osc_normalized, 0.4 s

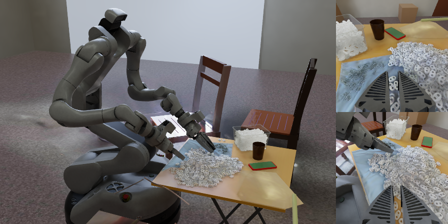R 406 -146 66, 41 58 -71, 82 -58 0, 20. L 513 54 33, 74 -7 -67, -9 -100 0, 26. Base. Camera 884 -1599 854, -33 88 -34, 94 35 0

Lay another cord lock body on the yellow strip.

[0.000, 0.000, 0.000, 0.000, 0.000, 0.000, 0.66, 0.012, -0.020, -0.053, -0.012, 0.005, 0.001, 0.55, 0.000, 0.000, 0.000]
